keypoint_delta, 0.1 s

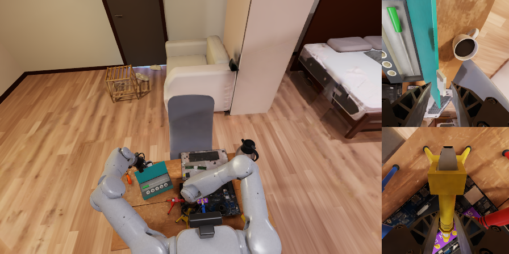R -38 1175 351, -4 100 -6, -81 0 59, 18. L -334 1075 607, 35 90 26, -41 -11 91, 28. Camera 1251, -3 75 66, 100 3 0

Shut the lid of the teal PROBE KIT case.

R503504503482500508511500487 L512517489499498504494501513
